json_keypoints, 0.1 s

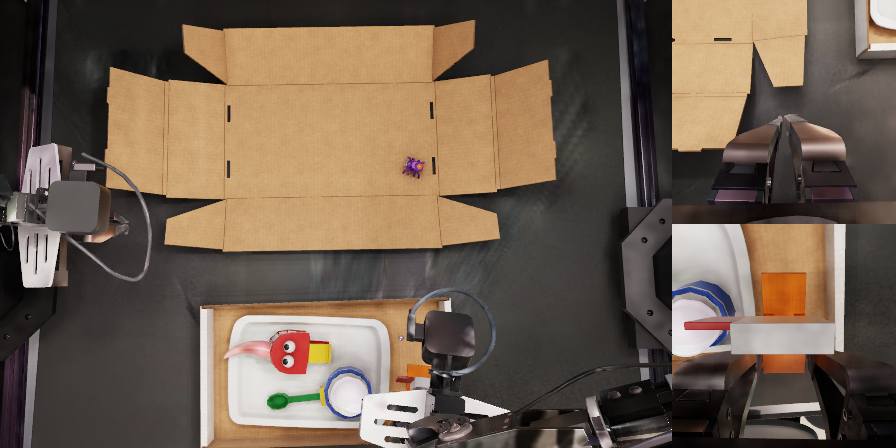R -160 -92 84, -6 1 -100, -10 -99 0, 30. L 64 270 85, 0 -43 -90, -100 0 0, 0. Camera -10 5 717, 12 0 -99, 0 -100 0
{"right": {"points": [-153.4, -92.8, 203.3, -157.8, -67.1, 83.6, -163.0, -116.7, 83.5]}, "left": {"points": [63.9, 320.9, 193.2, 54.4, 269.6, 84.7, 74.4, 269.6, 84.7]}}

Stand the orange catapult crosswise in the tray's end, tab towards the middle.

{"right": {"points": [-160.7, -94.6, 194.9, -165.7, -84.0, 75.0, -167.6, -103.9, 75.0]}, "left": {"points": [63.8, 320.9, 193.4, 54.3, 269.5, 84.9, 74.3, 269.6, 84.9]}}
